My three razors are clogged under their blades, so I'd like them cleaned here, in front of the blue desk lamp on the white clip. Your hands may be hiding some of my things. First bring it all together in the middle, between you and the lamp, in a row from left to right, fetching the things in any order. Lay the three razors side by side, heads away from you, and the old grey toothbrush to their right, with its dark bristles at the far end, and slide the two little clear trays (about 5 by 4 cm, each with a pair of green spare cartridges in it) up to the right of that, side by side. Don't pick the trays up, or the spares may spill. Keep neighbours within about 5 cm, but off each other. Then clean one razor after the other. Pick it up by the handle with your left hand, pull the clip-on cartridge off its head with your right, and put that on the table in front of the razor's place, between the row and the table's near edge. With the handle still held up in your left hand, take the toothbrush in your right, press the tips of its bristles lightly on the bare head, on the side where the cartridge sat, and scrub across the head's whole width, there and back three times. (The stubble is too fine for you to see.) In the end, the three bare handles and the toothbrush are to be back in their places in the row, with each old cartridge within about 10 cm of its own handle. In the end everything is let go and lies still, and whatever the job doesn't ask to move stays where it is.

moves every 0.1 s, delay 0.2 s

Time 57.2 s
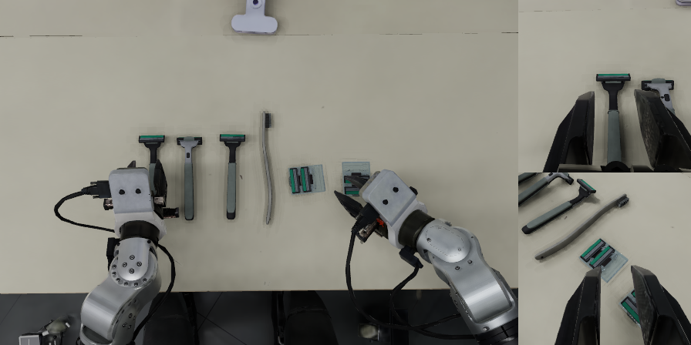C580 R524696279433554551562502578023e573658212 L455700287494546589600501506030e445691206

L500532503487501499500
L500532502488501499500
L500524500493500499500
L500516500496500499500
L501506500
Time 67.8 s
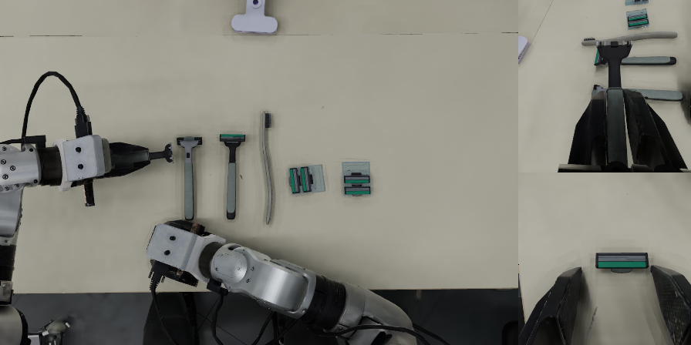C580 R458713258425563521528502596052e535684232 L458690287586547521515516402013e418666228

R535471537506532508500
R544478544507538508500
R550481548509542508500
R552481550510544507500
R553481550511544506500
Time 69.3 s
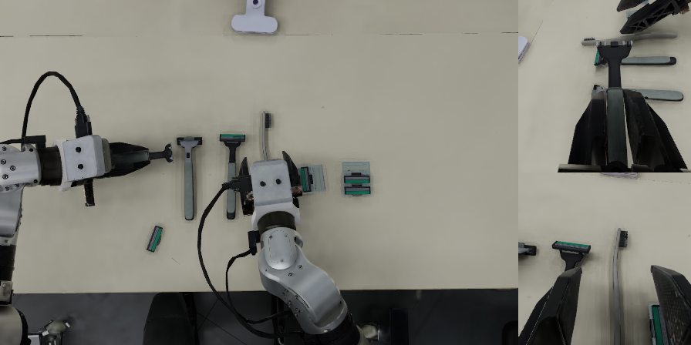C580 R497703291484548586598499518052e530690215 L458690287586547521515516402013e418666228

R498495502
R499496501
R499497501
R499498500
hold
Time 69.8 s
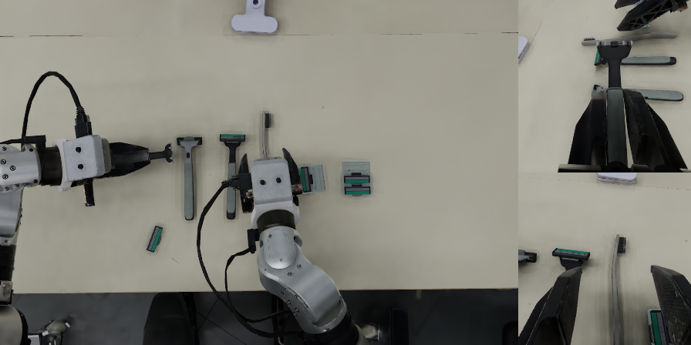C580 R497701292485546587598499517052e529690215 L458690287586547521515516402013e418666228

hold
hold
hold
R500504501498500500476
R500509502497500500476
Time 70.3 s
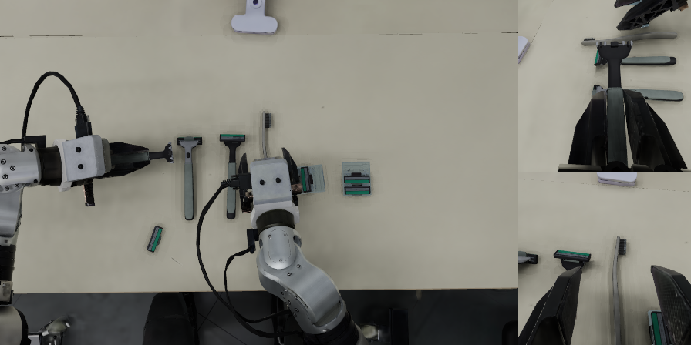C580 R496701292485546588598500517052e529690216 L458690287586547521515516402013e418666228

R500520504492500499487
R501530505488500498500
R501533505487500498500
R501534503488500499500
R501526501492500500500
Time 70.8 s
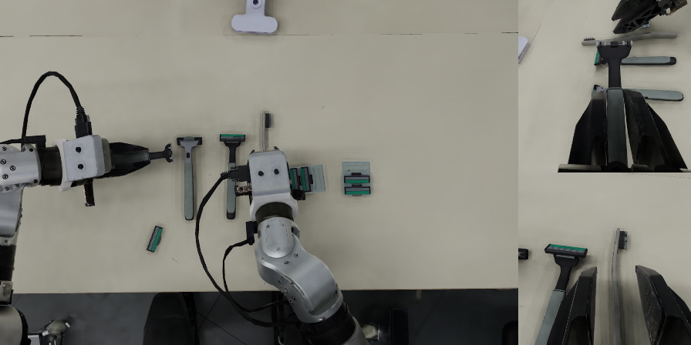C580 R497708294487554583599498517029e528689218 L458690287586547521515516402013e418666228

R500517500496500501500
R500508500
R500505500
R501504499
R501503499
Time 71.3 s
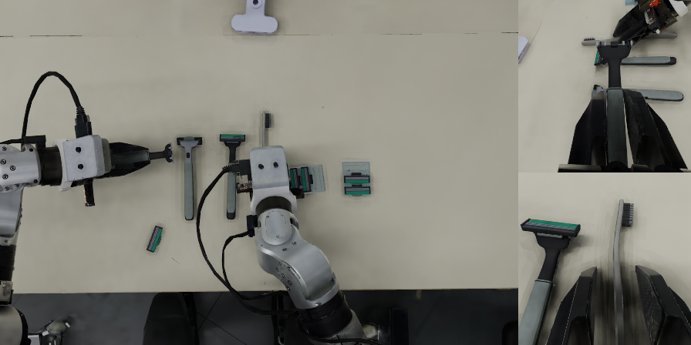C580 R497714294487559580599500517029e527689219 L458690287586547521515516402013e418666228

R501503499
R501503499
R500503499
R500502499
R500502499
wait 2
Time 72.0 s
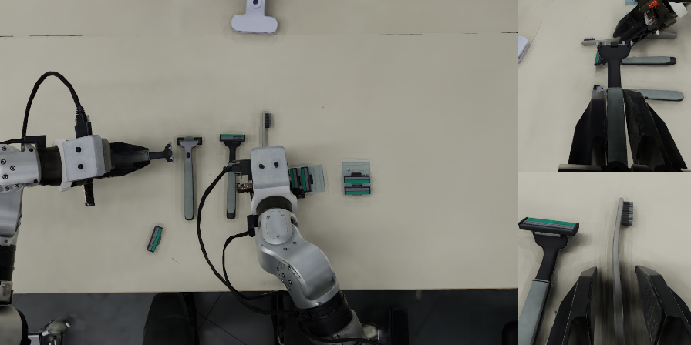C580 R497714294487559580599500517029e527689219 L458690287586547521515516402013e418666228

hold
R500501499499500499472
R501501499499500499472
R502501499499500499486
R502501500
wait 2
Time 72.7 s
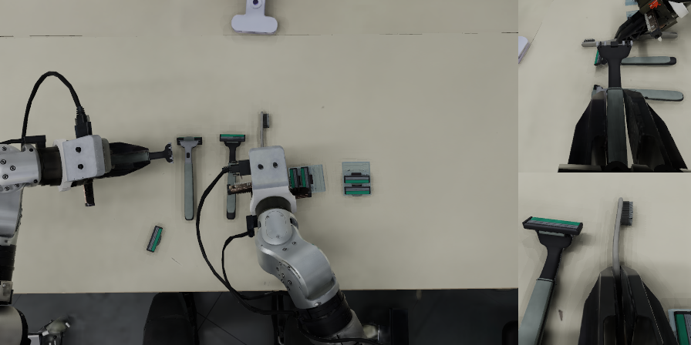C580 R496714294486559579598500517005e527689219 L458690287586547521515516402013e418666228

R501493500502500500496 L502497499503502501490
R501484500505500500496 L504495499507504502490
R500467498512496502496 L511488498516510504490
R497450497518491504496 L515483496524515506490
R495446491520479506496 L520476495531520508490
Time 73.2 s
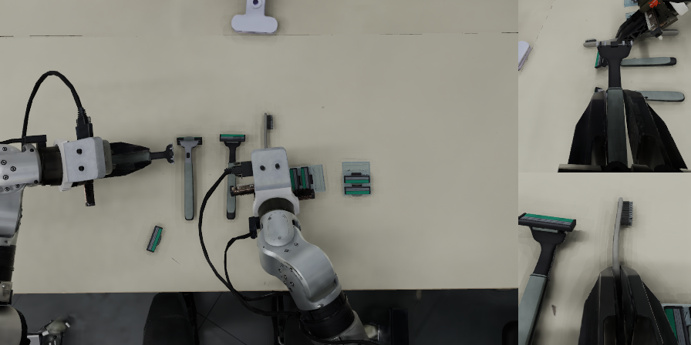C580 R498712293487557581598498518005e532689218 L459688287586548520510524403013e418666228

R493449484518469506496 L523474494534522509490
R493455478516462506496 L524473494536523509490
R492456476515458506496 L525474494536523509490
R494458475515457506496 L524474494536523509490
R496457475515457506496 L524475494535523509490
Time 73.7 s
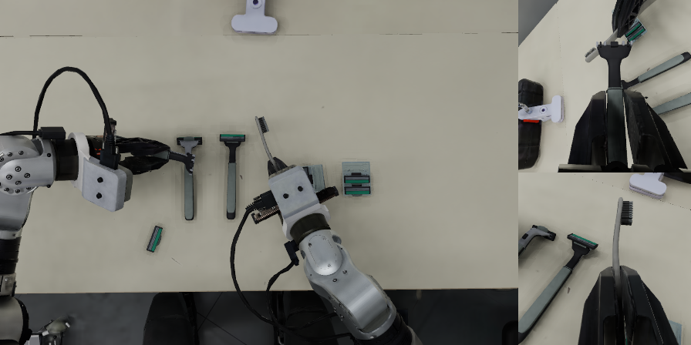C580 R500696286449540576581494558005e550684215 L469676285585550517475566429013e420664232

R498457475515457506496 L524476493535523509490
R502460475515458505496 L523476493535523509490
R504461474515458504496 L522477494534522509490
R506461475516458503496 L521478495533522508490
R507465483515463503496 L517483496527518507490
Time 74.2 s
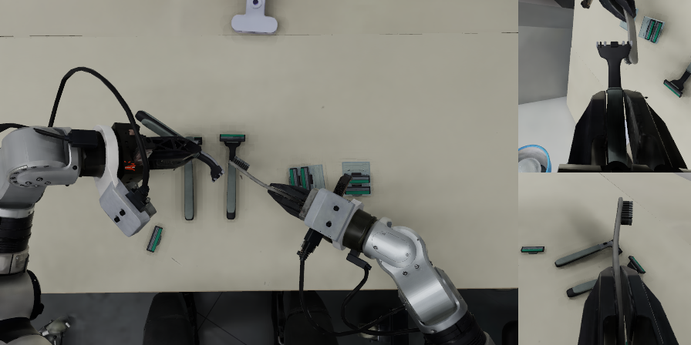C580 R499682273409526532529486595005e564673216 L479664283582554515447584486013e424660239

R508470490512469502496 L514488497521514506490
R507479501508481502496 L508495499511507503490
R505485508505489501496 L504499500504503501490
R504490508504496502496 Le498497500
R503492505503498501496 Le498497500
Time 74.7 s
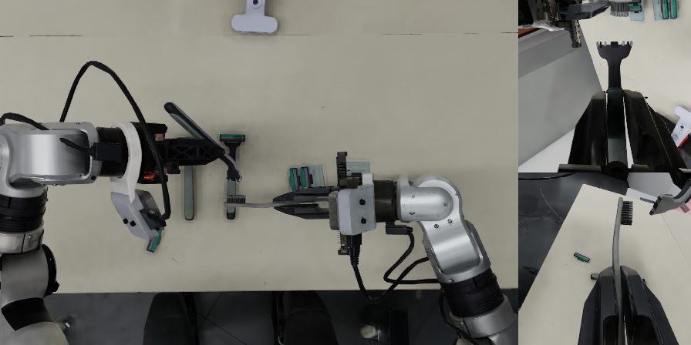C580 R501672269403522494489474596005e564669226 L485658282581557516441578520013e429656245

R502493502503499502496 L502501500
R502493502503500502496 L502501500
R502492503504500502496
R502492502504500501496
R502493502503500501496
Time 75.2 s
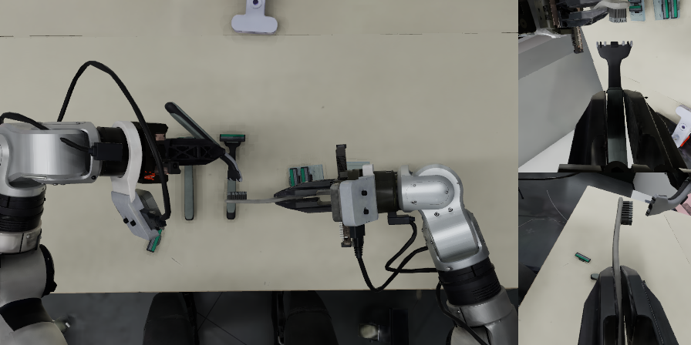C580 R501672270403521493487474596005e563669228 L485658282581557515441578521013e428655245

R501495501
R501497501
hold
hold
hold
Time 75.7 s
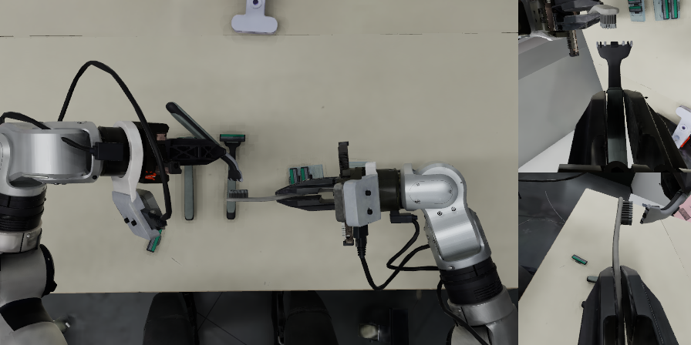C580 R501670271402520493487471595005e563669229 L485658282581557515441578521013e428655245

hold
R497501504
R495501508
R495502508
R497503507
R499502506
R499501506
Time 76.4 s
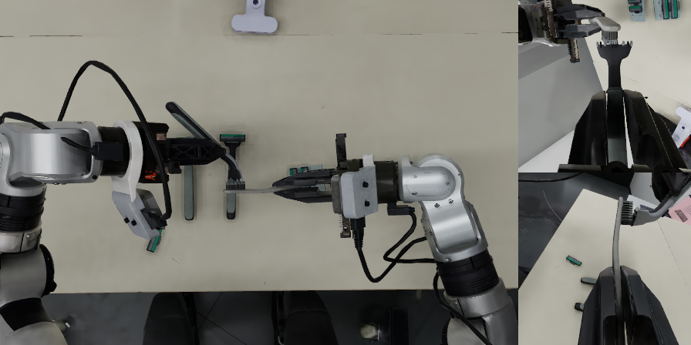C580 R500670273402520494488470595005e562669231 L485658282581557515441578521013e428655245

R499502504
R499502503
R499502503
R499502503
R499502503e502497500
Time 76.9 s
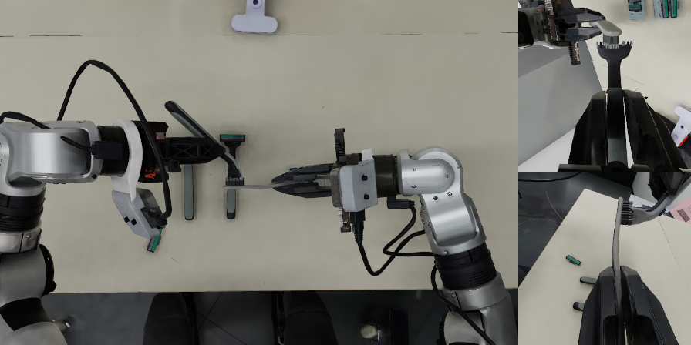C580 R500669274402520492486471595005e561668232 L485658282581557515441578520013e428655245

R499501502e503497500
hold
hold
hold
hold
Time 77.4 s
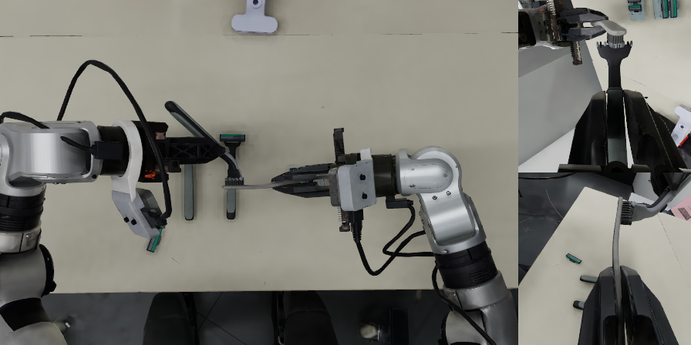C580 R500670275403521492486471595005e562667232 L485658282581557516441578520013e428655245

R502496500
R505492499
R507490498
R508490498
R503496500
R498502502
R493509503
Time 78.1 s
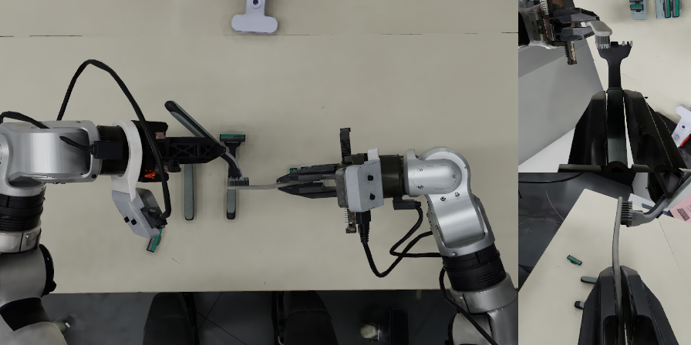C580 R502668274403521492486471595005e563666232 L485658282581556515442579520013e428655245

R489514505e495503504
R490514505e496502504
R492513505
R498506503
R503499501
